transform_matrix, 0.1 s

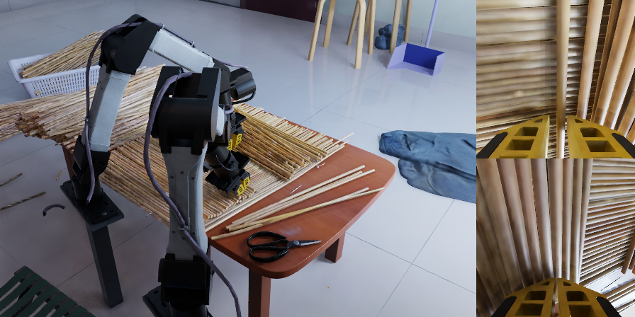R 303 7 28, 50 4 -87, 86 10 50, 0. L 411 193 21, 19 0 -98, 98 7 19, 13. Camera -242 -688 671, 52 67 -53, 79 -61 0
right matrix: -0.102 0.861 0.498 0.303 0.995 0.096 0.039 0.007 -0.014 0.500 -0.866 0.028; gripper: 0.000
left matrix: -0.067 0.980 0.189 0.411 0.998 0.067 0.005 0.193 -0.008 0.189 -0.982 0.021; gripper: 0.013

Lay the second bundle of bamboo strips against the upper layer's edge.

right matrix: -0.111 0.880 0.461 0.292 0.994 0.109 0.033 0.009 -0.021 0.462 -0.887 0.016
left matrix: -0.067 0.979 0.191 0.411 0.998 0.067 0.005 0.193 -0.008 0.191 -0.982 0.021; gripper: 0.004
